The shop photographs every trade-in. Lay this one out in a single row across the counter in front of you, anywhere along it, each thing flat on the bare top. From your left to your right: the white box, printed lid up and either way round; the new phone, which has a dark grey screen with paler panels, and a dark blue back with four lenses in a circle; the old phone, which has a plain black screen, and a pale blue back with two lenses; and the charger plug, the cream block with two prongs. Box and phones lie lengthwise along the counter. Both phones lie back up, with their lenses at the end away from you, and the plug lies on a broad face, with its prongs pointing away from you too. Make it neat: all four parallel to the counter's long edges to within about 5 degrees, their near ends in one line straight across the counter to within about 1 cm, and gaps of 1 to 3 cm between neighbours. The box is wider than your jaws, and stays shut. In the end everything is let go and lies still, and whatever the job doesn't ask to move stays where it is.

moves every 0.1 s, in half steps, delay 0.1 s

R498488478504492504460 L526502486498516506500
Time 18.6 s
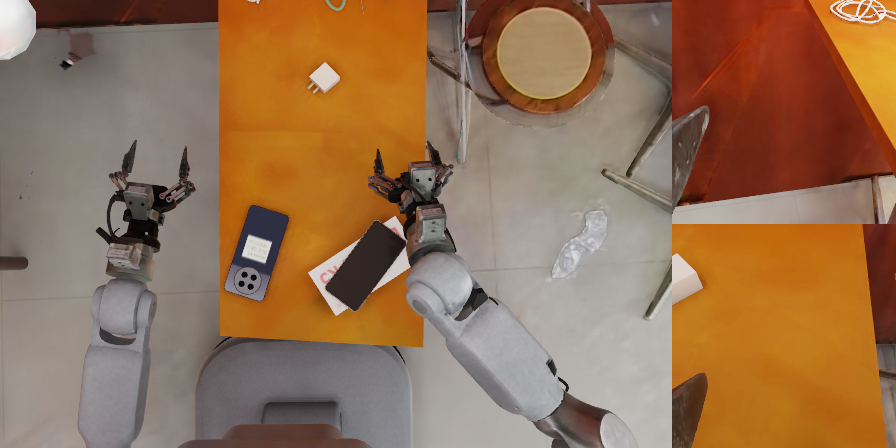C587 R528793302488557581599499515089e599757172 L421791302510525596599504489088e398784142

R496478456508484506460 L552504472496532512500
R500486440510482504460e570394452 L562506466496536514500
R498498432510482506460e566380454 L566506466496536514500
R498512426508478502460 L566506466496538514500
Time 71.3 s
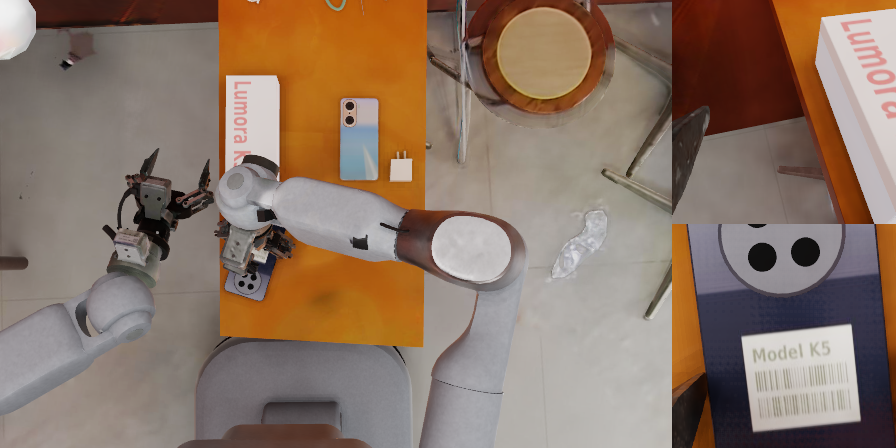C587 R461815255492597475404499528088e547704250 L434780296517549586598502480088e343728186

R502500500500500500460
R504504498500500498460
R504506498500500498460
R504506498500500498460
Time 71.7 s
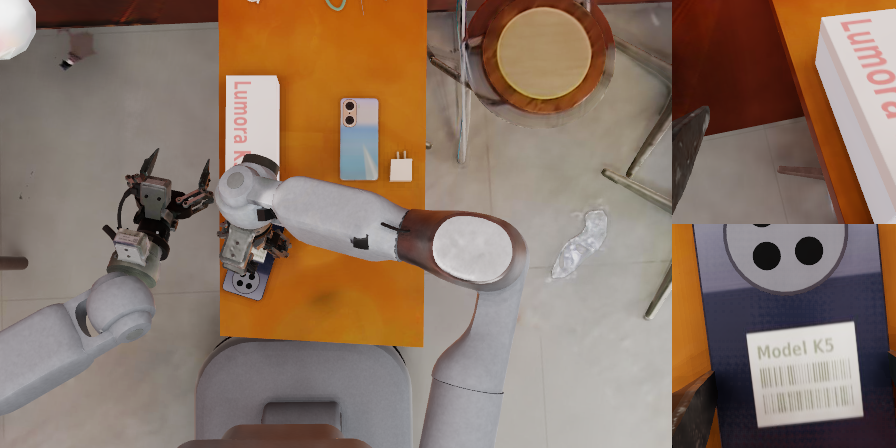C587 R461815255491597476404498528078e547704250 L434780296517549586598502480088e343728186

R504506498500500498460
R504506498
R504506498
R504480498
R504454498
R500432504496506508490
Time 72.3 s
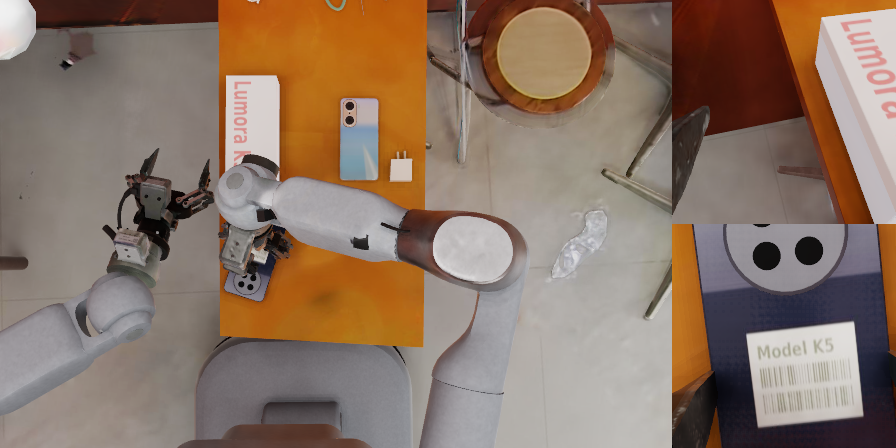C587 R462813254493597475404500528078e548703250 L434780296517549586598502480088e343728186

R498424510494514516490
R504440518494522522490
R504454522492524526490
R510468522488526526490
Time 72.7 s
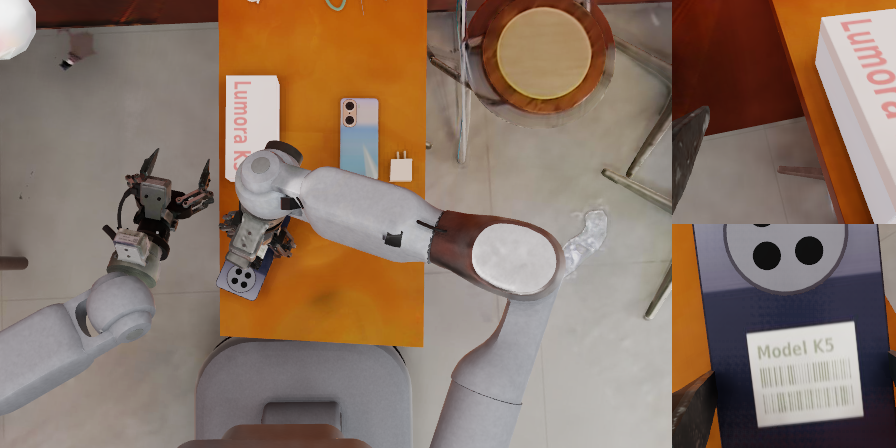C587 R462801256478594472409490539078e558700247 L434780296517549586598502480088e343728186

R508476522488526526490
R508482520488526526490
R506484518488526526490
R508488520490528524490
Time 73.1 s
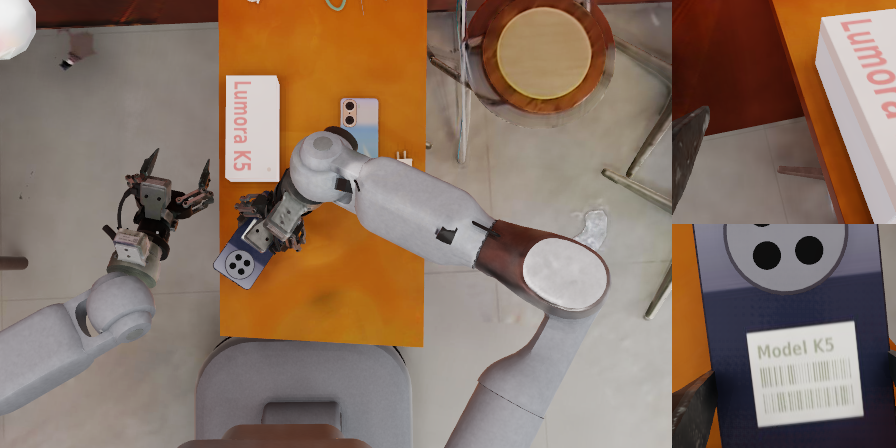C587 R463796260456585471421479557078e573704241 L434780296517549586598502480088e343728186

R508488520490530522490
R510490520490532522490
R510492520490532520490
R510494520490532520490
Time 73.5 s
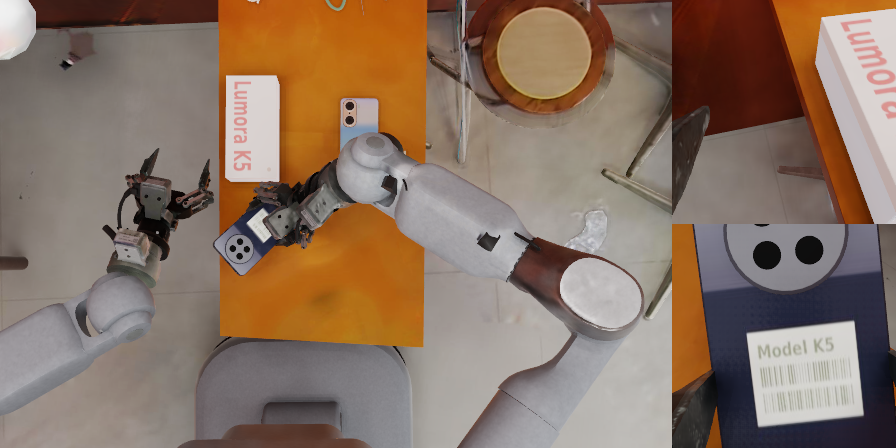C587 R465795265437575477440472575078e584709233 L434780296517549586598502480088e343728186

R508492520490532520490
R510494520490532520490
R510494520490532520490
R510496520490532516490
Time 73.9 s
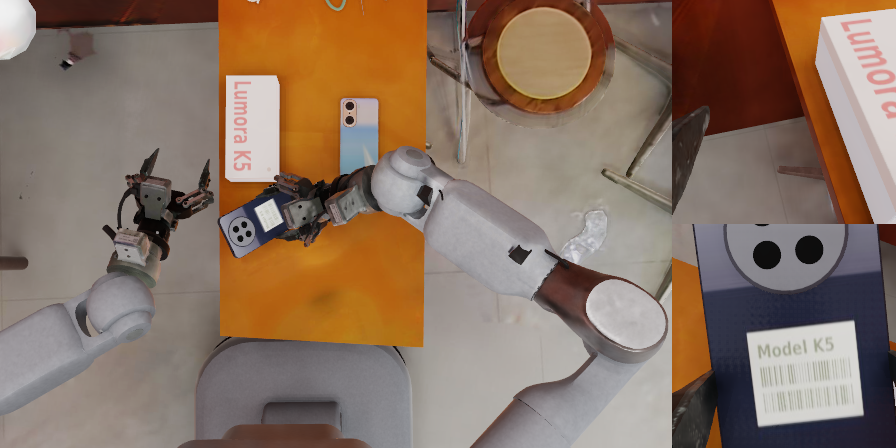C587 R467794270423563489463471589078e592714225 L434780296517549586598502480088e343728186

R510498522490534512490
R508494520490534514490
R508494518490534514490
R510496520488534512490
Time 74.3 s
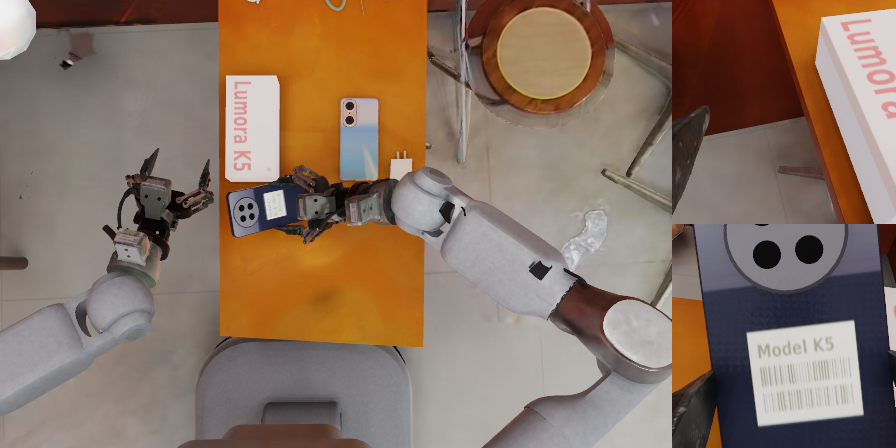C587 R469794275417555505490476597078e598717218 L434780296517549586598502480088e343728186

R508494520490532514490
R508494520490534510490
R510496518488534508490
R506492518488532508490
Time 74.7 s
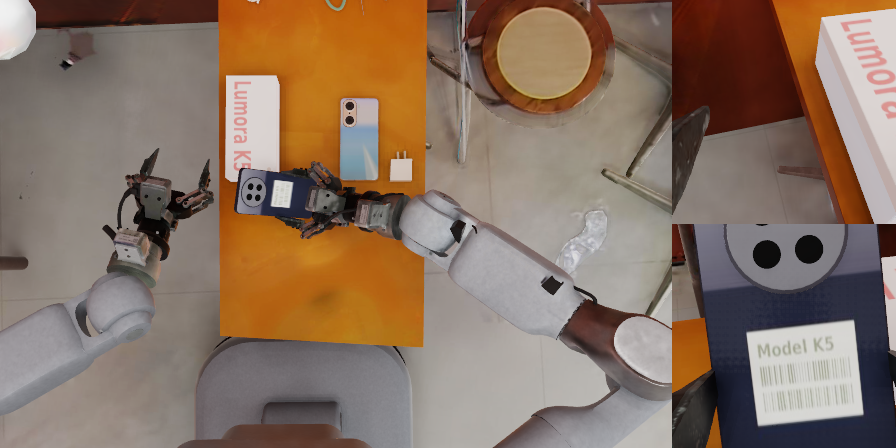C587 R472794280417551523517484597078e602719212 L434780296517549586598502480088e343728186

R508494522488534504490
R508492520488534504490e508518480
R506490518488534506490e506520482
R506492520488534506490
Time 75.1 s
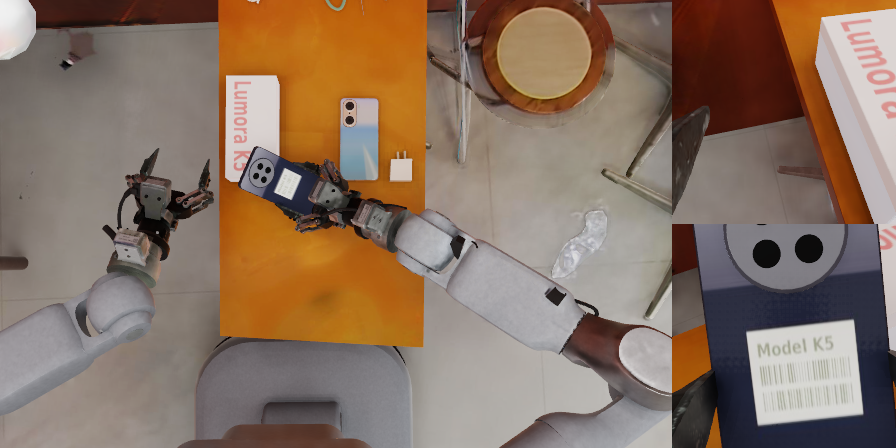C587 R475795285424552539542494590078e604721209 L434780296517549586598502480088e343728186

R504492520488532502490
R504490522486532500490
R502488522486532500490
R502488524486530498490
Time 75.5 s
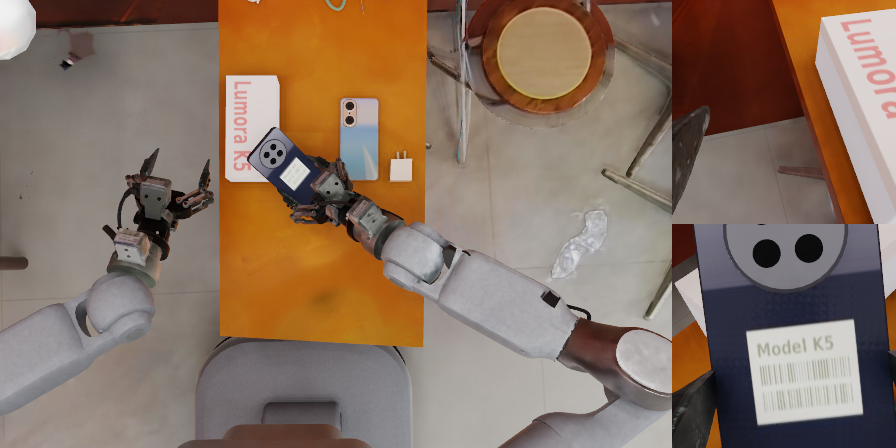C587 R478795290436557552565504576078e603724209 L434780296517549586598502480088e343728186

R502488522486530498490
R502486526486530498490
R500488526484530496490
R502488530482530494490
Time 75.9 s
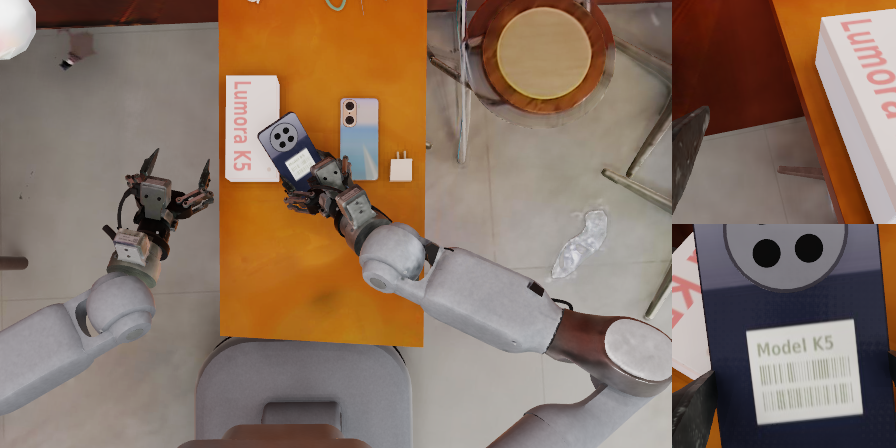C587 R481796294452566557581510557078e599727213 L434780296517549586598502480088e343728186

R502486534482528492490
R506488536482526492490
R504490536482526492490
R508494538482528490490e448482558
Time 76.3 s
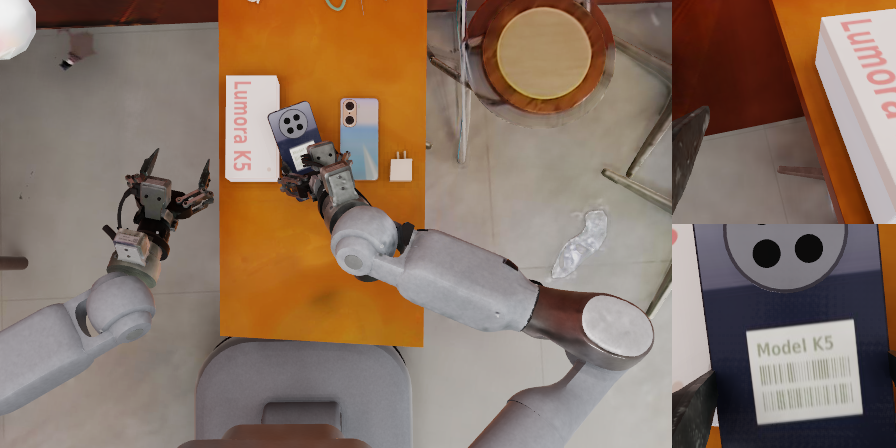C587 R484797298469578554592511537078e591728223 L434780296517549586598502480088e343728186

R506496538480526490490e446474558
R508502538478524488490
R508508536476522486490
R506510530476520486490
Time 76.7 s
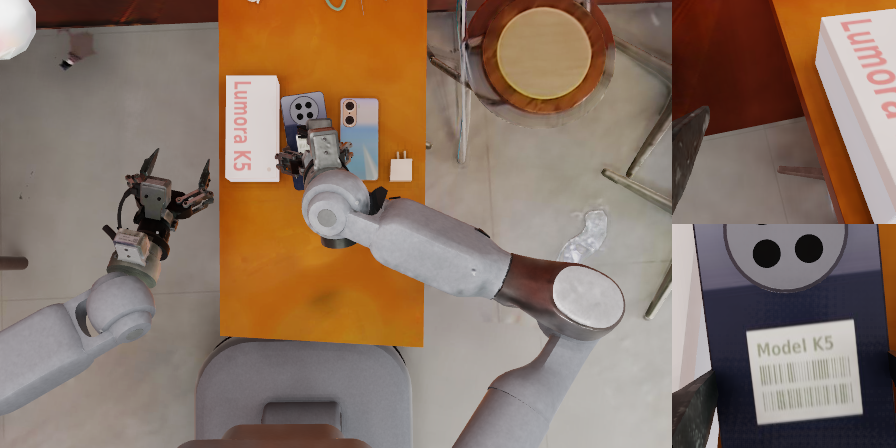C587 R486799303486589543598508517078e580725233 L434780296517549586598502480088e343728186

R504510528476522486490e430456552
R502516524480518488490e440454544
R506518528488512488490
R506526516494506494490
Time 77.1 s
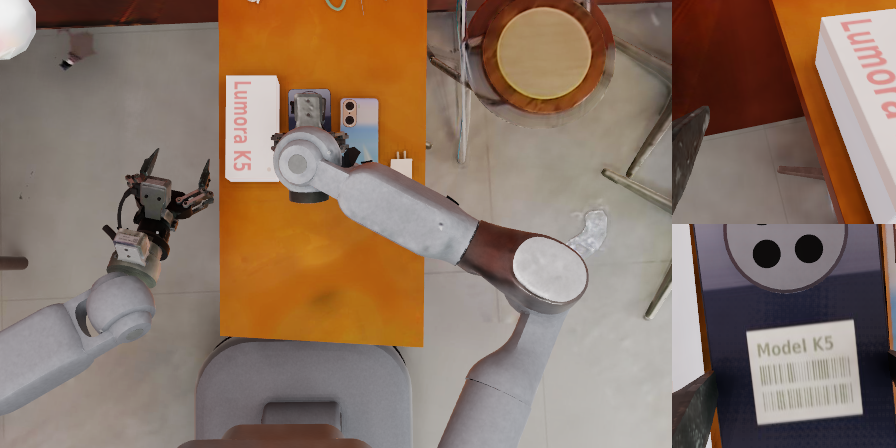C587 R487803306498596528600501504078e568720242 L434780296517549586598502480088e343728186

R500530510
R500530502e494488506
R498526500e492482506
R502516506
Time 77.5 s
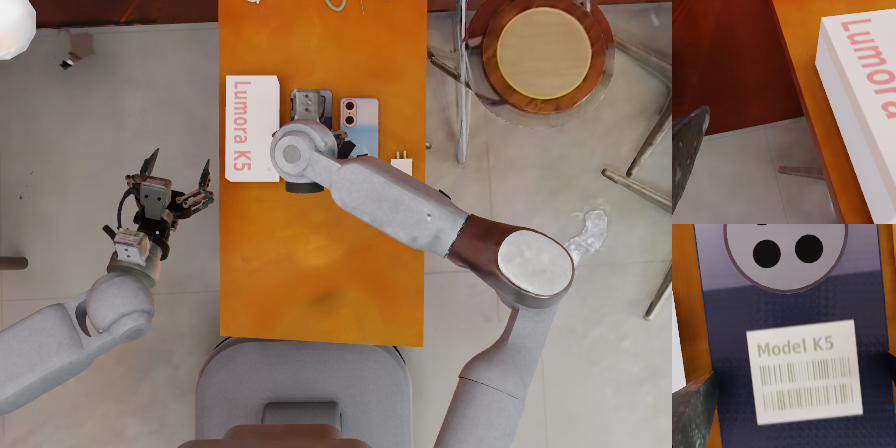C587 R487810307500597526600500502078e564720243 L434780296517549586598502480088e343728186

R500512506
R498512502
R498514502
R498514502
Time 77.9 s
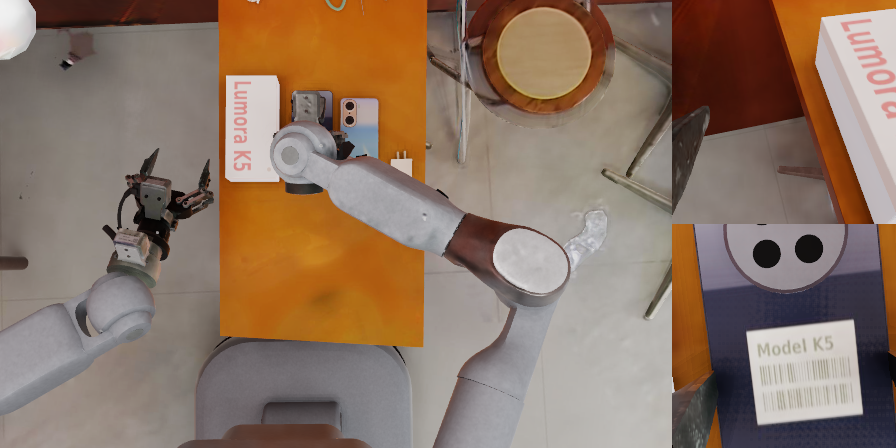C587 R487813307500597526600499502078e563719244 L434780296517549586598502480088e343728186

R498514502e494492504
R498510502e494490504
R500506500
R502506498
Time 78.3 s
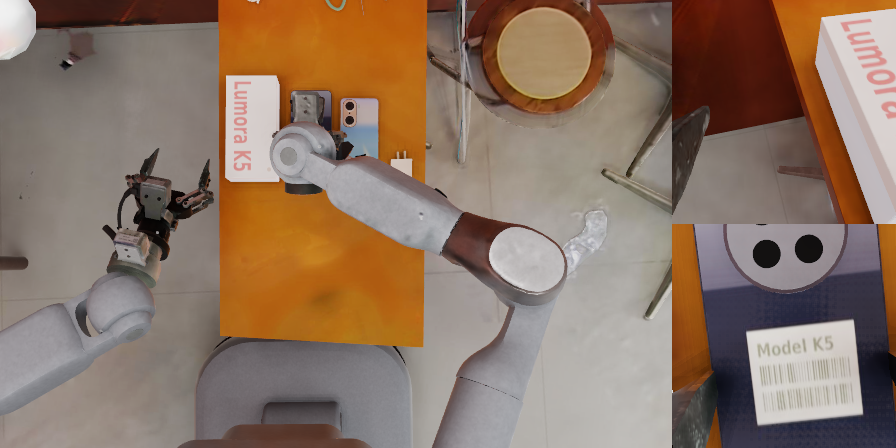C587 R486814308500596527600499502078e563719244 L434780296517549586598502480088e343728186

R502506498
R502506498
R502506496
R502506496
R502506496
R502506496
R502506496498502500514
R502506496498502500511
R502506498500500500510
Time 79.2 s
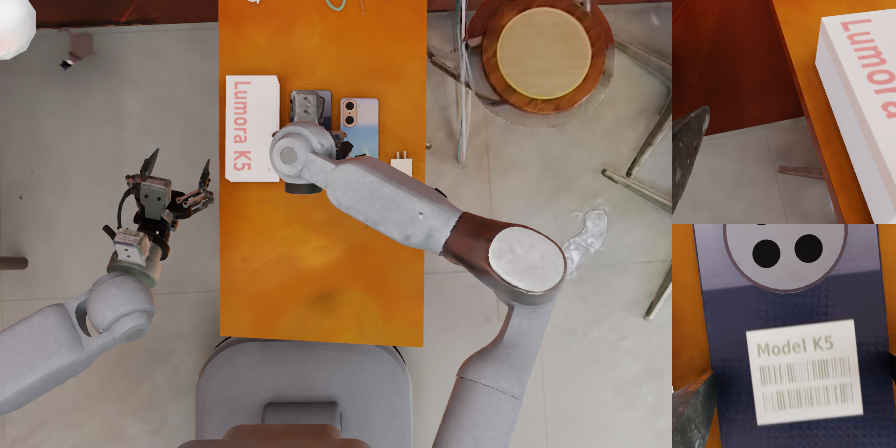C587 R487815308500596526600500502082e563719244 L434780296517549586598502480088e343728186

hold
hold
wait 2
R500478496
R502454496
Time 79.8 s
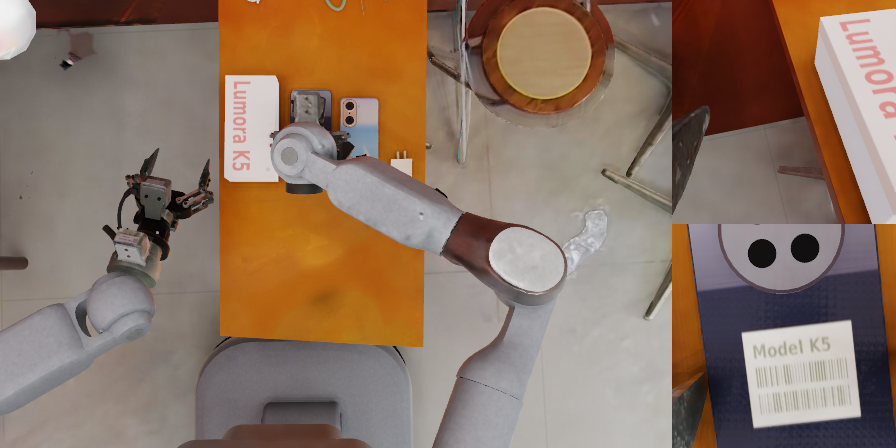C587 R487815307500596526600499502088e563718244 L434780296517549586598502480088e343728186

R514416506508498500500
R524392510516496502500
R542390508524496504500
R558398508526494504500
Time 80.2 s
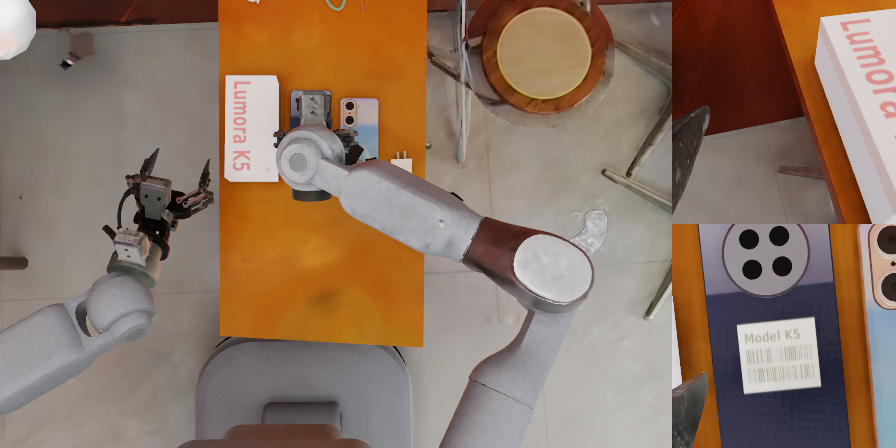C587 R491800307499595533600499503088e571712241 L434780296517549586598502480088e343728186

R572410502526494504500
R576414502526494502500
R580418500526494502500e588466424
R580416502526494504500e584470416
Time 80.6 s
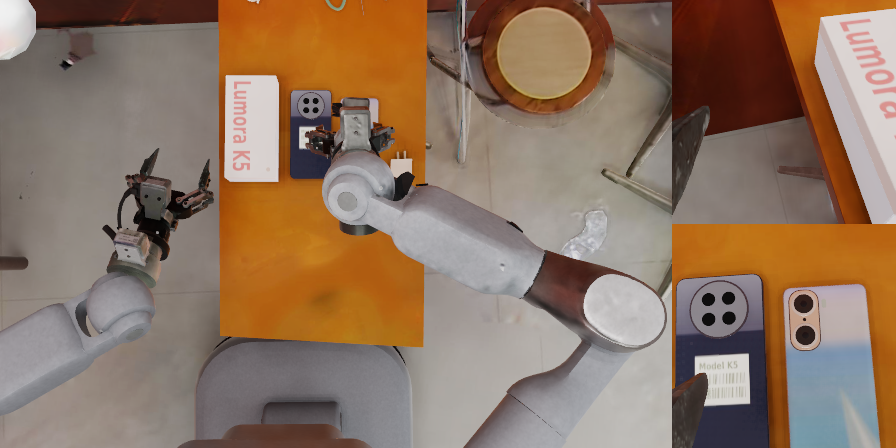C587 R505783308496587549600500508088e588706229 L434780296517549586598502480088e343728186

R584420500524494502500
R584420500526494502500
R582418500526494504500
R584420500524496504500
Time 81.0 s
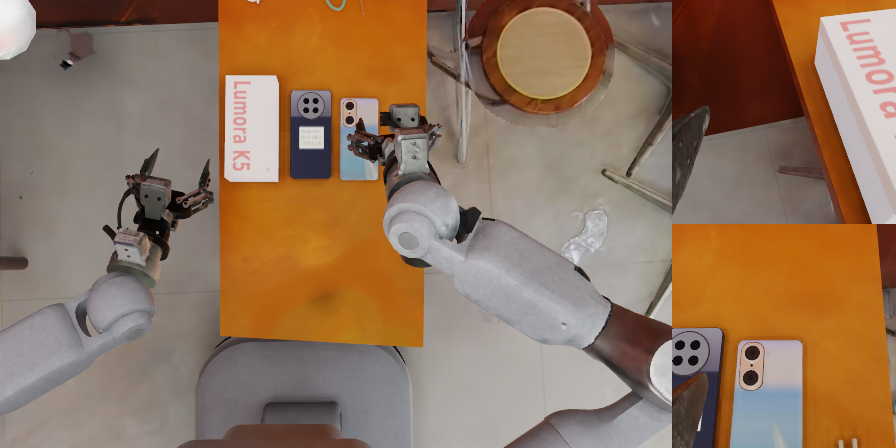C587 R522768309491576564599500514088e604702211 L434780296517549586598502480088e343728186

R574428502526496502500
R564436502526496502500
R548454498524496504500
R542462500526496504500
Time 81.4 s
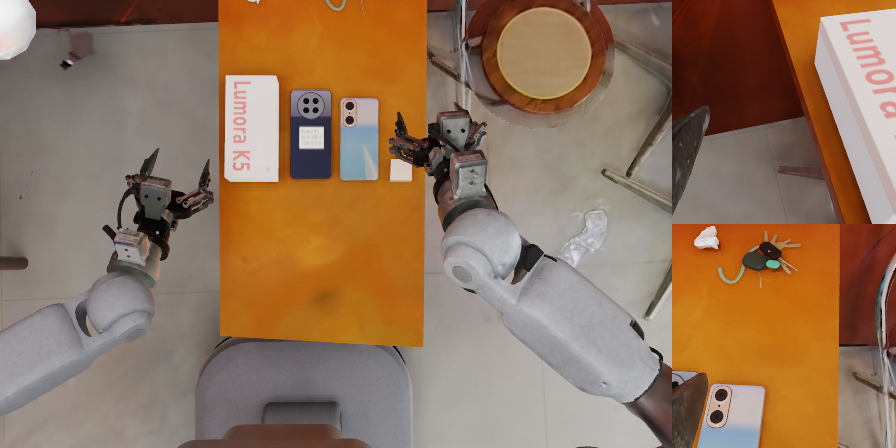C587 R535754310486563576598499518088e613702193 L434780296517549586598502480088e343728186

R522484496514498502500
R510500494
hold
R502498502
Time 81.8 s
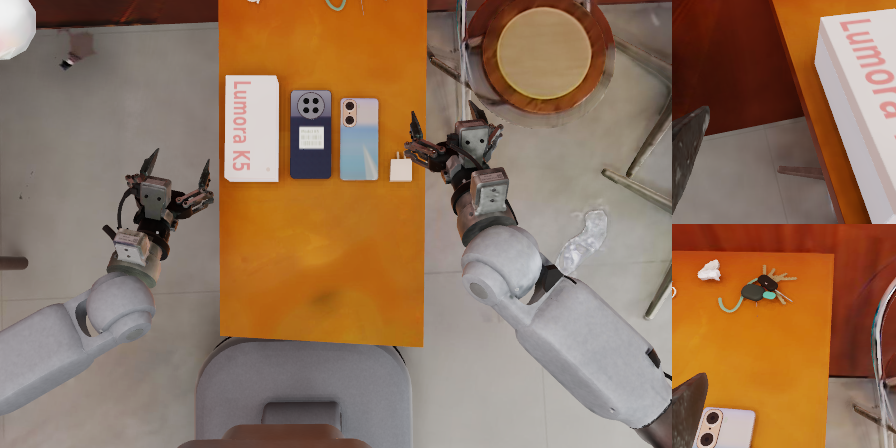C587 R539751309484556581598499520088e616703184 L434780296517549586598502480088e343728186

R502498502
R502496502
R502496502
R502496502
R502496502
R502496502
R502496502
R502496502
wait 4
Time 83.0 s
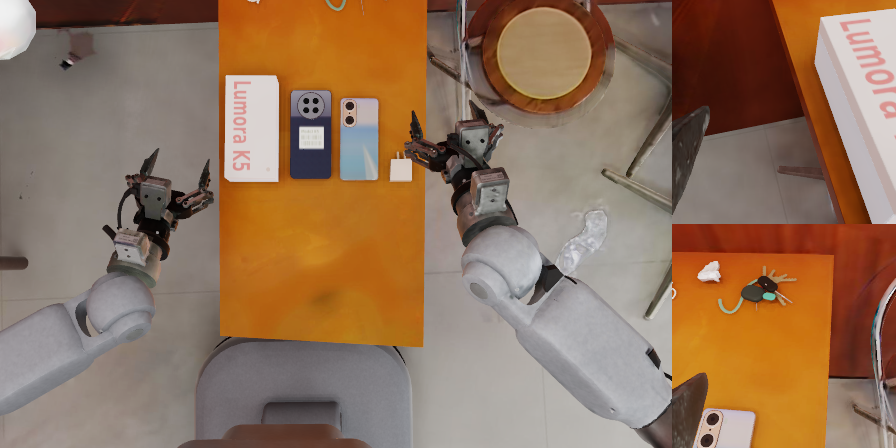C587 R539751310484556581598499519088e616703184 L434780296517549586598502480088e343728186

hold
hold
hold
hold
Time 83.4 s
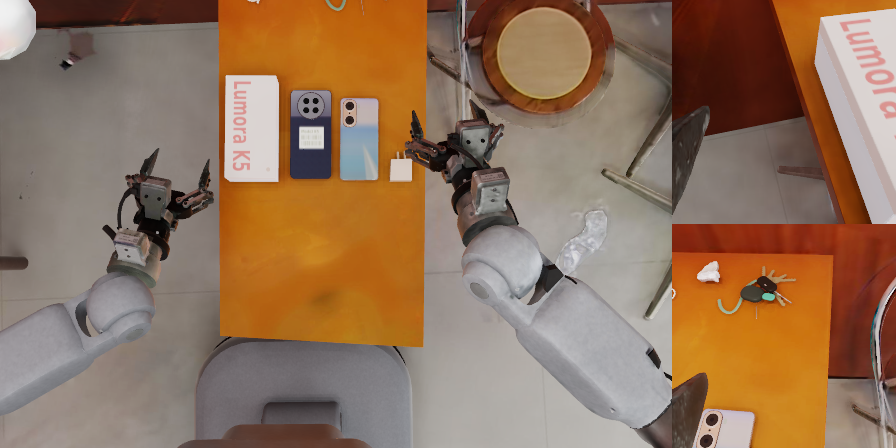C587 R539751310484556581598499519088e616703184 L434780296517549586598502480088e343728186

hold
hold
hold
hold
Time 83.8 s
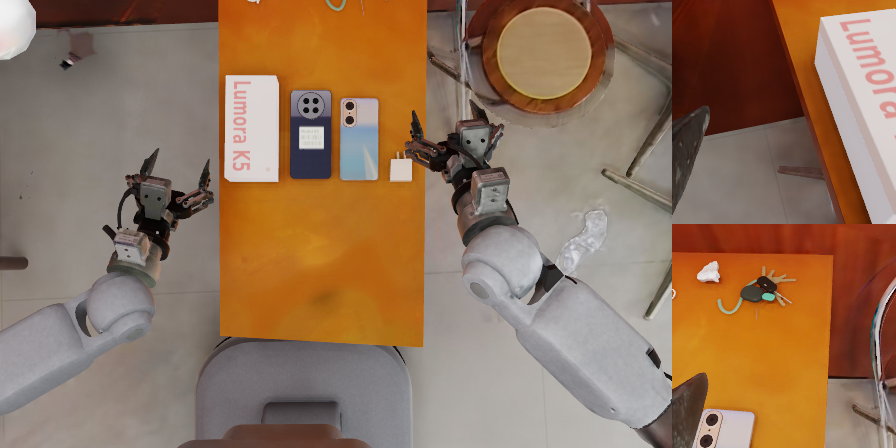C587 R539751310484556581598499519088e616703184 L434780296517549586598502480088e343728186

hold
hold
hold
hold
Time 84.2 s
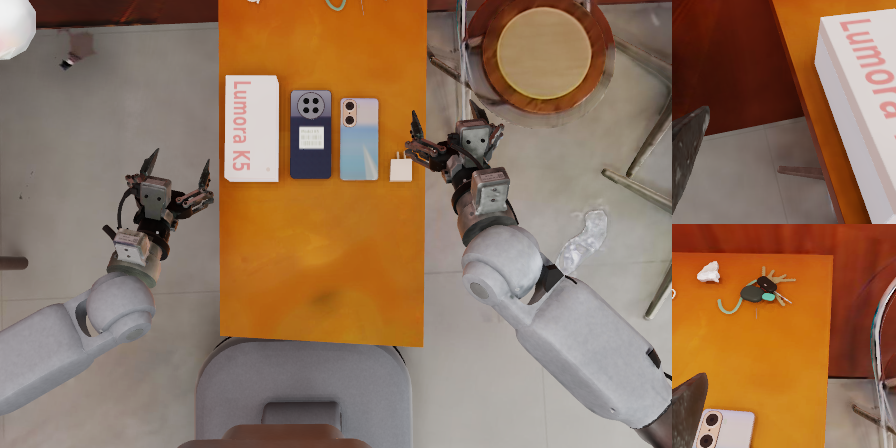C587 R539751310484556581598499519088e616703184 L434780296517549586598502480088e343728186

done
